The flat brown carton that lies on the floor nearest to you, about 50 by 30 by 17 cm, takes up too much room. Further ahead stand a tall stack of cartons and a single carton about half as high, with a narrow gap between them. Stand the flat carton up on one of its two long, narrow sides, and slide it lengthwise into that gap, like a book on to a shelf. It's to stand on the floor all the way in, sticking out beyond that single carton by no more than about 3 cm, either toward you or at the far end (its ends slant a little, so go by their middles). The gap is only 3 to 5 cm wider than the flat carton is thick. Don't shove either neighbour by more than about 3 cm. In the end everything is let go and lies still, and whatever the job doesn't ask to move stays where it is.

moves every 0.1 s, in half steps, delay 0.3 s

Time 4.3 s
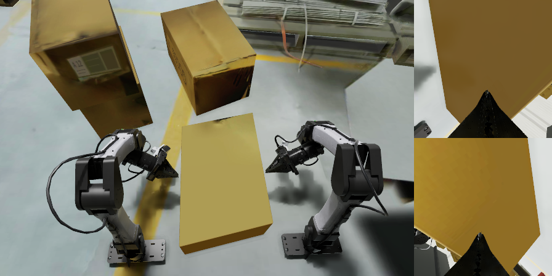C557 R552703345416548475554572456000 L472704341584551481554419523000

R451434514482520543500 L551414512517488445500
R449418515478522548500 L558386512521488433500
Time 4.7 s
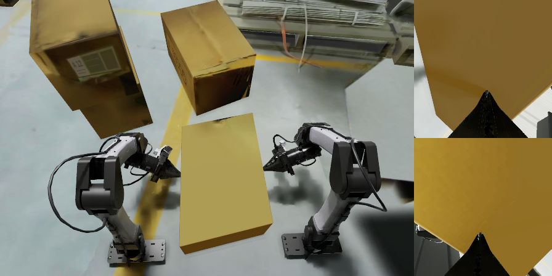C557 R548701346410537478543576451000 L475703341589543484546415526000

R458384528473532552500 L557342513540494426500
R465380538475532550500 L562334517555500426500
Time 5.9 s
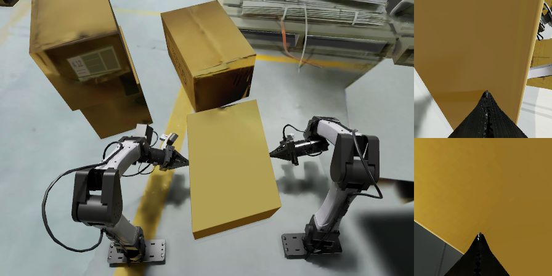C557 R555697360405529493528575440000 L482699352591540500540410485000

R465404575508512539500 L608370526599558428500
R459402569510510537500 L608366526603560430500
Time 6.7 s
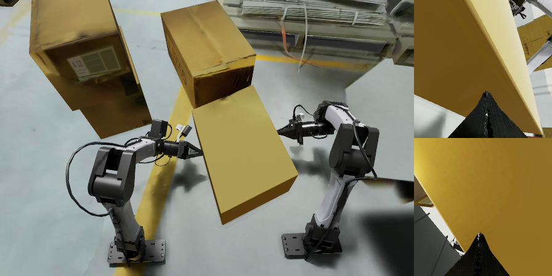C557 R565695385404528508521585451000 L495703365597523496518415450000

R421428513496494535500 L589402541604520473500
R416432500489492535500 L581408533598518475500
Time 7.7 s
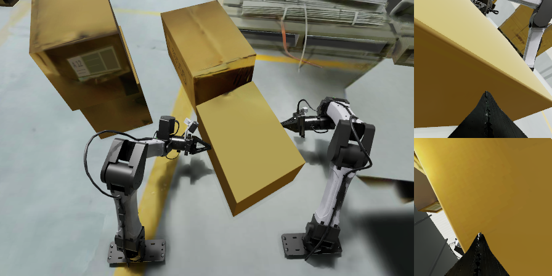C557 R571699396404526514517587454000 L502703371599511491501433426000

R526522523505504496500 L503502500522500496500
R525510521508506497500 L497504500519498496500
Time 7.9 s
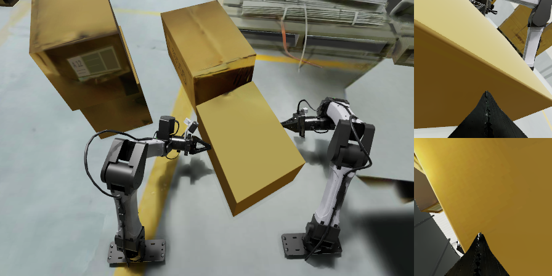C557 R571700397404525514516587453000 L502703371599511491500433425000

R520498517510504497500 L500504500518498497500
R515494517512502496500 L501502502516498498500
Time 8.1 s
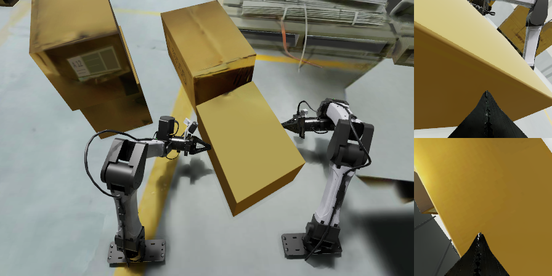C557 R572702397404525514515586450000 L502703371599511491500435424000

R506494515510500497500 L504498505514498499500
R503494515510500497500 L504496505516500498500
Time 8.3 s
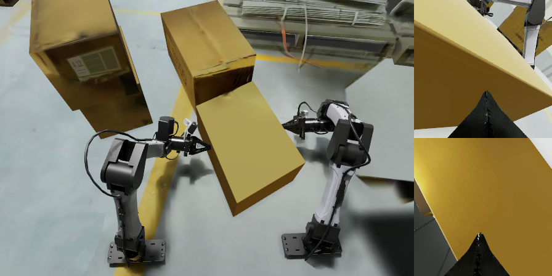C557 R573704398404525515514585449000 L501703371599510491500436423000

R503494515510500497500 L504496505516500498500
R503496515510500497500 L504496505516500498500
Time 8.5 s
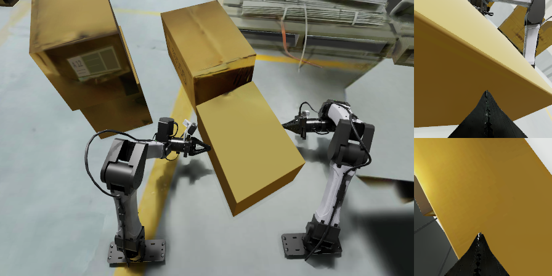C557 R574704398404525516514585449000 L501704370599510491500436423000

R504496512510500497500 L504496505513498498500
R503500510508500497500 L504496505512498499500
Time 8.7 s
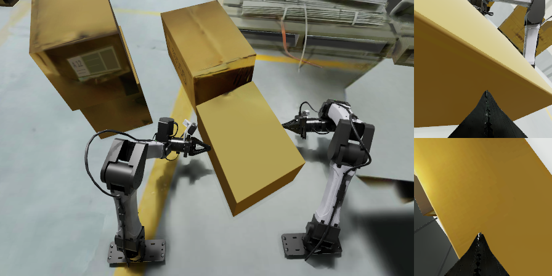C557 R574703398404525516514585450000 L501704370599510491500436423000

R502502506 L504496505509498499500
R501502504 L504496505
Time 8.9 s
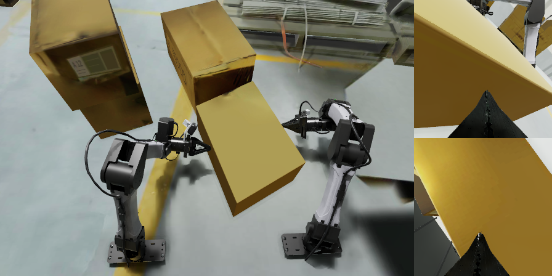C557 R574703399405525516514586451000 L501704370599510491500438422000

L502498503
L502498503
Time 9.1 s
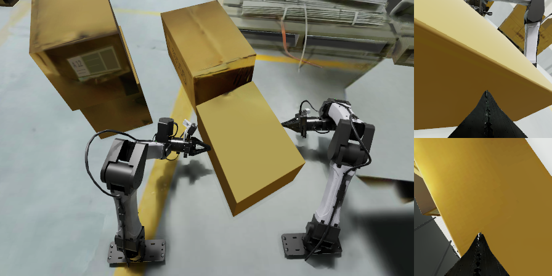C557 R574703399405525517514587453000 L501704371599510492499440420000

hold
hold
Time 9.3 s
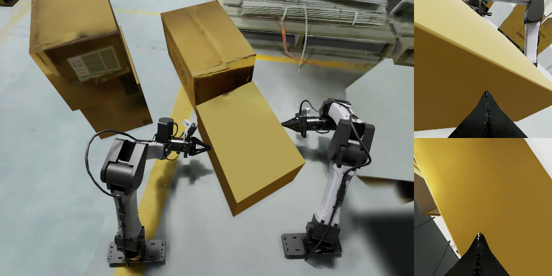C557 R574703400405525517515587454000 L501704371599510492499441419000

hold
hold
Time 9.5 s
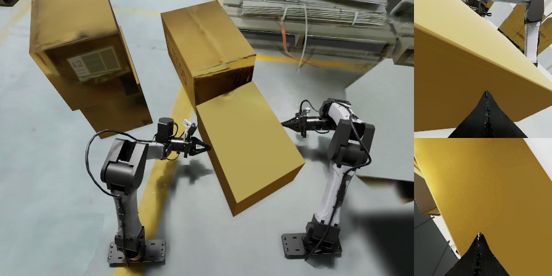C557 R575703400405525517515588454000 L501704371599510492499441419000

R492500493496498501500 L498498501
R486500488491496501500 L496498501498500501500
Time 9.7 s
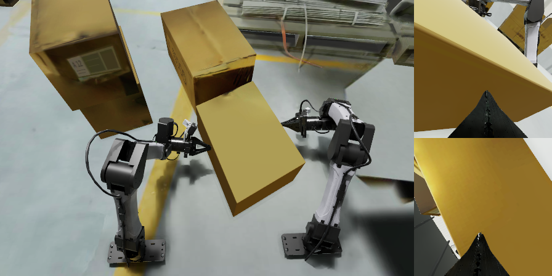C557 R575703400405525517515588454000 L502704371599510492499441419000

R483500487491496501500 L496498501497500502500
R482500486491496501500 L496498501
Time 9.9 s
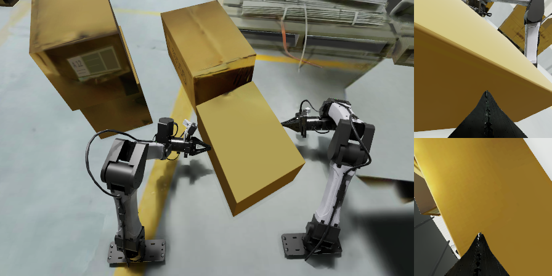C557 R575703400405525517515588454000 L502704371599510492499441420000

R470500480490494503500 L501498502496500505500
R457498475488490504500 L508496504495500506500
R442488468485488506500 L516496505497500510500
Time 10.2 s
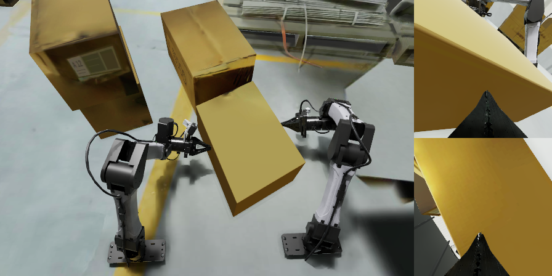C557 R574703400405525517515588454000 L502704371599510492499441419000

R433478462483486510500 L525494507500500510500
R429458460480488517500 L530490508503502510500
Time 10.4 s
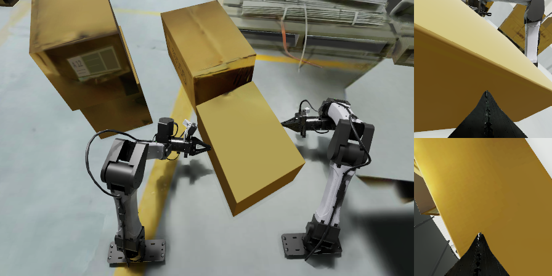C557 R573703400405525516515588454000 L502704371599510492499441419000

R413438455479488523500 L536488509505502511500
R407418454483488527500 L534484505504502512500
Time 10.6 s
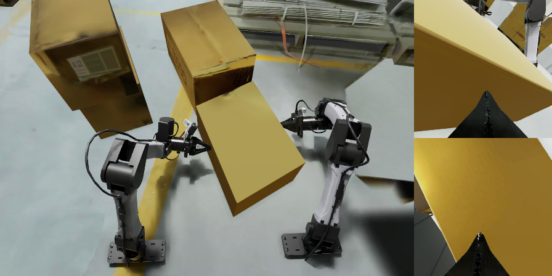C557 R571703399404525514516587454000 L502704371599511491499440420000

R401396453488490531500 L530480503504502512500
R396386449490486530500 L523474498503504510500
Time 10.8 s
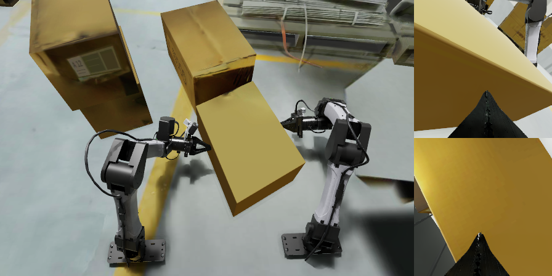C557 R570703399404525513517587454000 L502704371599511491500439421000

R390376444494484529500 L515466494499504508500
R384366439497480527500 L505460489495502506500
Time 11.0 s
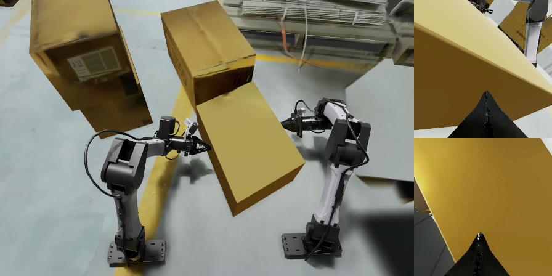C557 R570703399404525513516587454000 L502704371599512490500437422000

R375356433500478524500 L493456483490502507500
R371350431502476523500 L483456483486498508500
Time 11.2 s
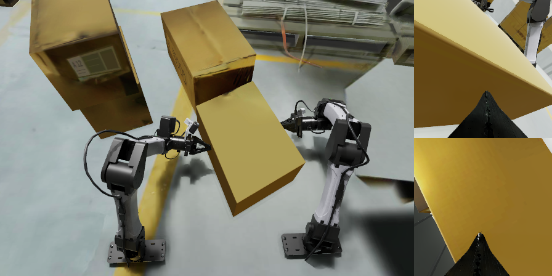C557 R570703399404524514516588454000 L502704371599514489501435424000

R369354429503474520500 L474454482481496509500
R375366430500474520500 L470462482482492516500
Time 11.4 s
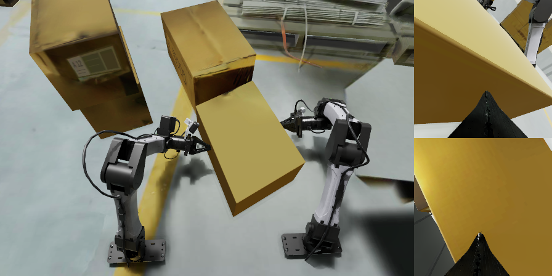C557 R569701398404524514516588456000 L501704371598515490503433426000

R379376432499474518500 L467468485480490520500
R381388436500474517500 L459484485480488530500
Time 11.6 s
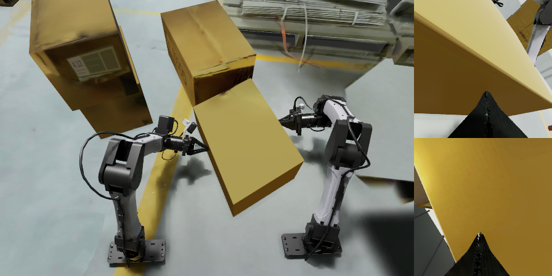C557 R566696398404525512518590461000 L499704370598518491506428431000

R384396436505474514500 L452498485478486538500
R386406439505472511500 L447512484479486550500
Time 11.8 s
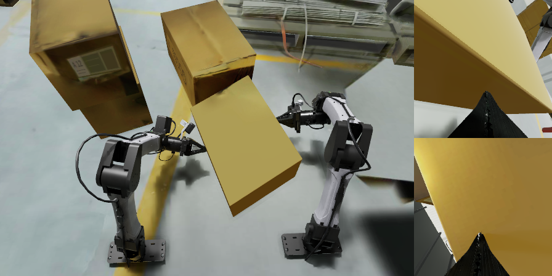C557 R563691397404525511520592465000 L496704369597522492512424436000

R390418441506472508500 L441522481481486559500
R392428443505472504500 L425498478481482559500
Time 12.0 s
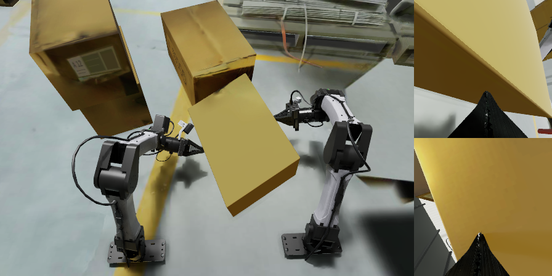C557 R560687395403524509520592468000 L494705368596528494519421441000

R399440443505474504500 L406468472480478554500
R406450445504474499500 L409418480491476539500
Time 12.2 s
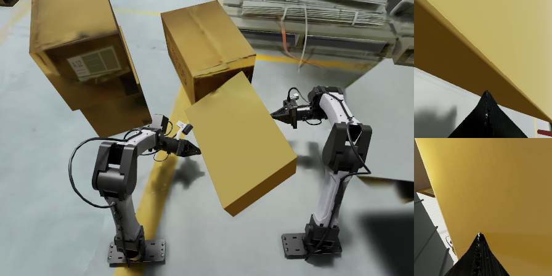C557 R556682394403524507521594471000 L491708368592540496531422445000

R408460448503474498500 L422386488502478526500
R412468450502474496500 L462372495512486513500
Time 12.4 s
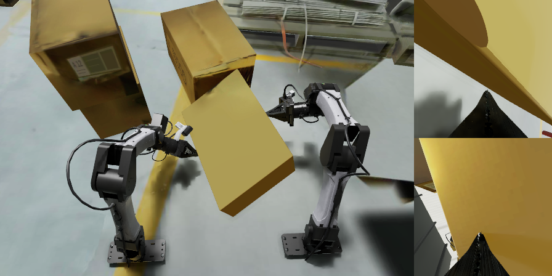C557 R552678393403523504521594475000 L487710367584553497545426450000

R416476452501476494500 L494370499518494504500
R418484456501478494500 L526376506524502495500
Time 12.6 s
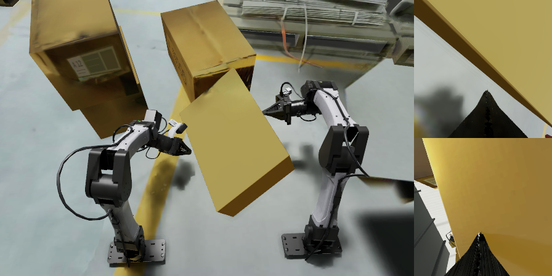C557 R548674392402522501521595477000 L480705369578562504556432452000

R422492458501478492500 L547380510529508489500
R425498461500478490500 L570384511533514484500
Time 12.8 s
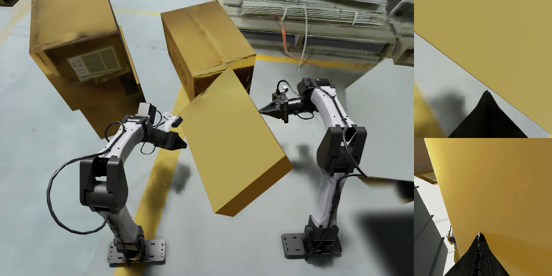C557 R545671391402522498522595479000 L478696371575565511560438449000

R426504463501478487500 L579382519540516481500
R430510465498480487500 L580384526541516478500
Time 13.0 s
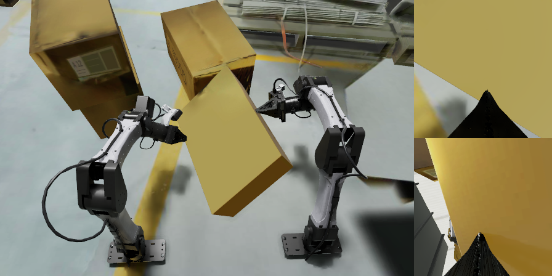C557 R541669389402521496521596480000 L479689373575564516560442445000

R438520469494484485500 L582390527542518477500
R444526474491486484500 L569410524532516476500
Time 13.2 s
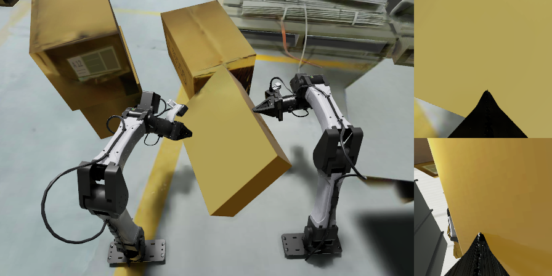C557 R538666388402520493521596483000 L485684375577561517557446438000

R445528476490486483500 L559432519524514478500
R441526476493486483500 L534464510504508482500
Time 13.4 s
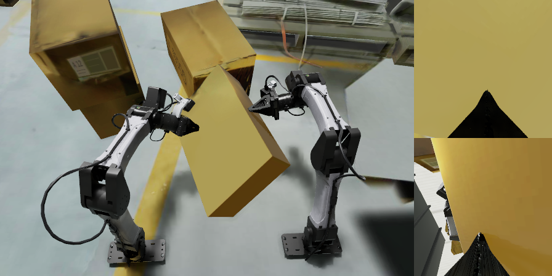C557 R534664387403520490522596485000 L492677378580556520552451430000

R442526478490488483500 L516484501491506487500
R442530478490488483500 L497492492482502489500
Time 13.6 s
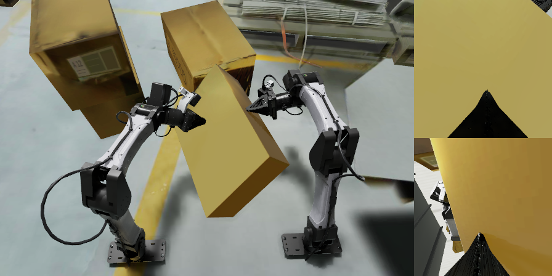C557 R532663386403520488522596484000 L498671380583551523548457424000

R440530479491488481500 L488496487476502490500
R433532479495488479500 L476498478471500491500
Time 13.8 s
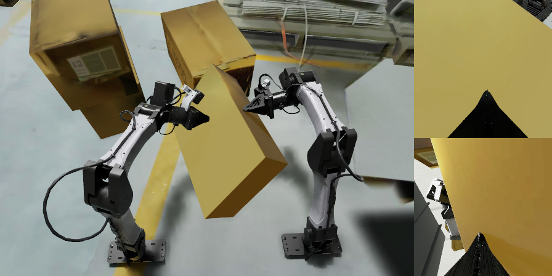C557 R528661385403521486523596484000 L500671381584549524547457423000

R425536475495486476500 L470500472469498491500
R414536474498486477500 L460504469465496493500
